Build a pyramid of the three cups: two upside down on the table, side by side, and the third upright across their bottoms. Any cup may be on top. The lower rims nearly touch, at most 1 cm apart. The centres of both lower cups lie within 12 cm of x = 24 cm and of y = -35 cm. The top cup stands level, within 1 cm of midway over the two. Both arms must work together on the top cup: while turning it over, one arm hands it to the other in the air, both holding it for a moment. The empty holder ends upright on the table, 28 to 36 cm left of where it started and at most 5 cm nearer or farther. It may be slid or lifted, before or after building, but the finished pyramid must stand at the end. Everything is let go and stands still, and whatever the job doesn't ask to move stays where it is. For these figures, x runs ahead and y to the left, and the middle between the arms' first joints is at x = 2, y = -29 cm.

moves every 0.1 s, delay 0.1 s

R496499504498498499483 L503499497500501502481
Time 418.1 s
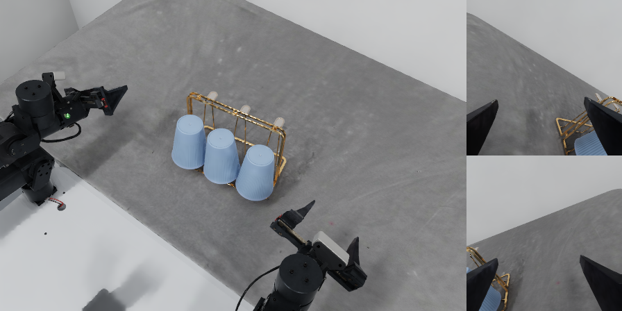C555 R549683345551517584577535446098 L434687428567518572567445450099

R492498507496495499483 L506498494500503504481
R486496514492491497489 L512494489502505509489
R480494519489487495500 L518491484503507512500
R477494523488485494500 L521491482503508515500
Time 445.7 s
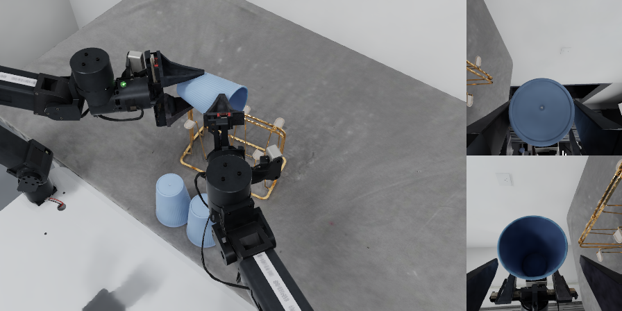C555 R498652380491503600504600497098 L487650394598501519501400498064

R497496516
R498495513
R498494510502499502500
R499495509502499502500
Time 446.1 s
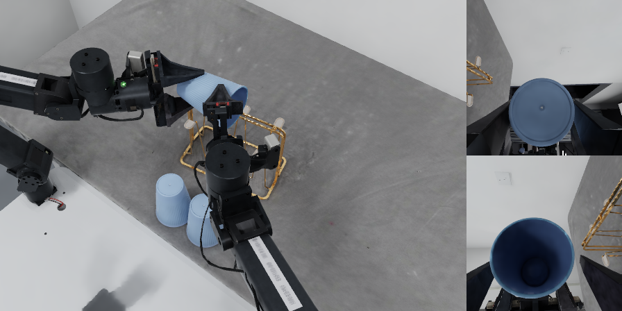C555 R497652385491503600504600497098 L487650394598501519501400498064

R498495508502499502500
R498495508
R499495508
R499495506
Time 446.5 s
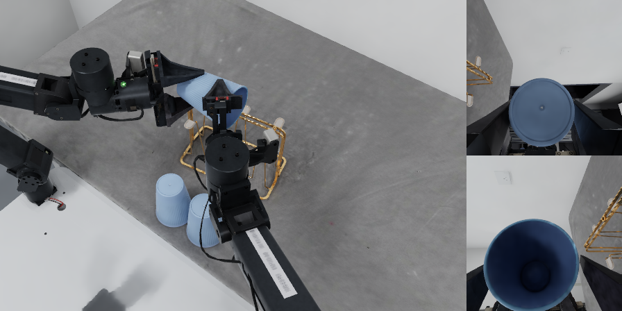C555 R497652388491503600503600497098 L487650394598501519501400498064

R499495503
R499495501
R499496501
R499496501
R499496501
R499496501
R499496501
R499496501
R500496500
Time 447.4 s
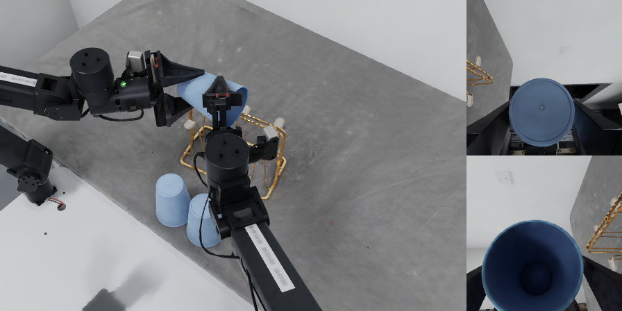C555 R497651389491502600503600498098 L487650394598501519501400498064

R500498500
hold
hold
hold
R500499500500499500460
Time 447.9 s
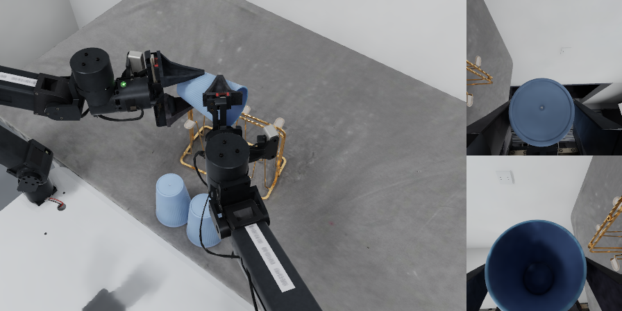C555 R497651389490502600502600499098 L487650394598501519501400498064

R500499500500499500460
R500500500500500500460
R500501500500500500460
R500501500500500500460
